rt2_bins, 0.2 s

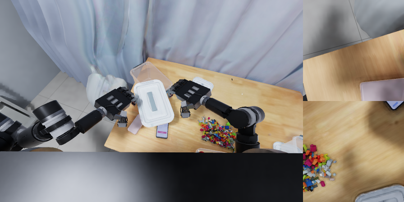R 450 -180 243, -14 67 -73, 85 -29 -43, 117, tips -37 84 168, 54 207 225, 67 239 202, 64 257 170. L 398 163 242, -14 -69 -71, -84 -30 45, 117, tips -34 -91 164, 40 -214 210, 52 -245 187, 49 -262 154. Base. Camera 114 1 904, 50 1 -87, 1 -100 0

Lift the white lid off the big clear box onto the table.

0 128 128 128 128 128 128 0 128 128 128 128 128 128 128 128 128 128 128 128 128 128 128 128 128 128 10 128 128 128 128 128 128 128 128 128 128 128 128 124 122 126
